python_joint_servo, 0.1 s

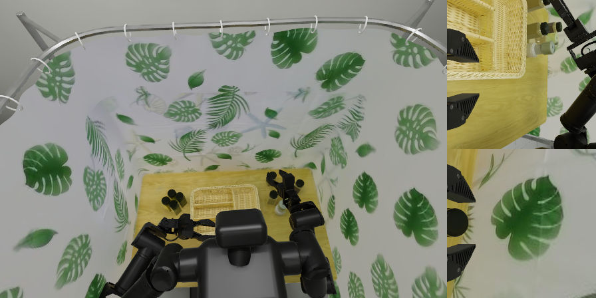R joints 19 -15 -14 -148 -22 60 4, 464 -263 134, 88 15 -46, 17 -99 0, 61. L joints 44 47 16 -148 16 19 -64, 180 87 129, 0 -87 -50, -100 0 0, 45. Camera -104 44 1245, 56 -3 -83, -7 -100 -2
right.servo_j([0.337, -0.255, -0.244, -2.575, -0.383, 1.051, 0.069])
right.gripper.move(0.061)
left.servo_j([0.776, 0.821, 0.288, -2.579, 0.282, 0.332, -1.118])
left.gripper.move(0.045)

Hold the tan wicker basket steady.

right.servo_j([0.351, -0.306, -0.190, -2.469, -0.412, 0.930, 0.017])
right.gripper.move(0.062)
